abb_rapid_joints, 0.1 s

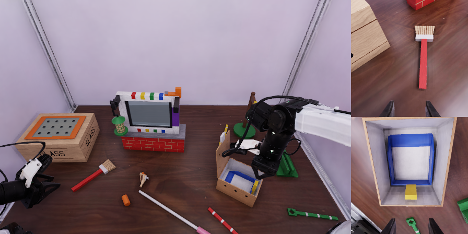R joints 28 86 67 -70 -1 -31, 225 -276 123, 2 3 -100, 86 -51 0, 39. L joints 36 51 20 -36 46 66, 207 401 78, 64 -43 -63, -60 -80 -7, 36. Camera -158 -20 663, 77 2 -64, 2 -100 -1
T_ROB_R: MoveAbsJ [28.2,85.7,67.0,-69.9,-1.5,-31.2], vmax, fine, tool0;
T_ROB_R: g_MoveTo 39.2;
T_ROB_L: MoveAbsJ [36.4,51.2,19.9,-36.2,46.3,65.6], vmax, fine, tool0;
T_ROB_L: g_MoveTo 36.5;

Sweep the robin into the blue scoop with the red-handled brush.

T_ROB_R: g_MoveTo 38.4;
T_ROB_L: MoveAbsJ [36.6,55.4,18.5,-35.0,48.8,70.3], vmax, fine, tool0;
T_ROB_L: g_MoveTo 35.9;
